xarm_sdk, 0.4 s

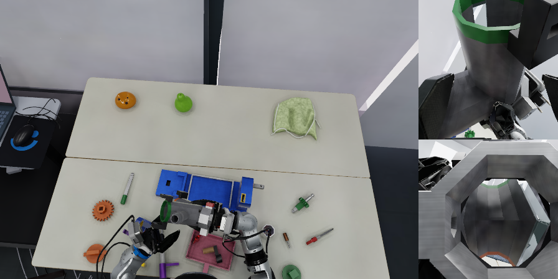R 254 41 250, 2 93 36, 91 -17 39, 56. L 225 89 261, 54 -69 47, -83 -35 44, 71. Camera 39 -18 1109, 47 3 -88, 6 -100 0
right.set_servo_cartesian([254.3, 41.5, 250.0, 47.1, -58.0, -142.9])
right.set_gripper_position(582)
left.set_servo_cartesian([225.0, 88.6, 260.8, 42.6, -50.0, 77.9])
left.set_gripper_position(739)

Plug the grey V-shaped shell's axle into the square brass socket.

right.set_servo_cartesian([254.3, 41.5, 250.0, 47.2, -58.0, -142.9])
right.set_gripper_position(153)
left.set_servo_cartesian([223.7, 91.9, 262.1, 41.9, -50.0, 78.3])
left.set_gripper_position(738)
